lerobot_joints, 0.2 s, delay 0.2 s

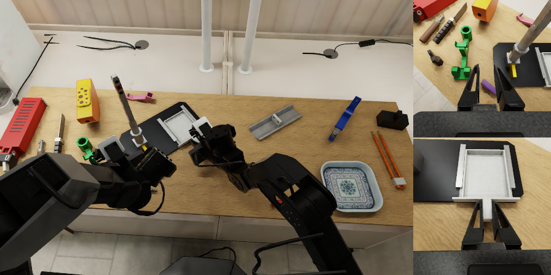R joints 39 152 -81 -38 3 -2, 473 61 57, 65 57 -50, 66 -75 1, 12. L joints -37 117 -50 5 56 -68, 347 240 158, 65 57 -50, 66 -75 0, 20. Camera 40 -6 774, 53 4 -85, 7 -100 0
{"right_j1.pos": 39.1, "right_j2.pos": 152.3, "right_j3.pos": -81.2, "right_j4.pos": -37.6, "right_j5.pos": 2.7, "right_j6.pos": -1.7, "right_grip.pos": 13, "left_j1.pos": -37.0, "left_j2.pos": 117.4, "left_j3.pos": -50.0, "left_j4.pos": 4.8, "left_j5.pos": 55.8, "left_j6.pos": -68.0, "left_grip.pos": 22}

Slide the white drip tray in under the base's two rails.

{"right_j1.pos": 39.3, "right_j2.pos": 154.1, "right_j3.pos": -86.4, "right_j4.pos": -34.3, "right_j5.pos": 2.5, "right_j6.pos": -1.4, "right_grip.pos": 0, "left_j1.pos": -37.0, "left_j2.pos": 117.4, "left_j3.pos": -50.0, "left_j4.pos": 4.8, "left_j5.pos": 55.8, "left_j6.pos": -68.0, "left_grip.pos": 23}
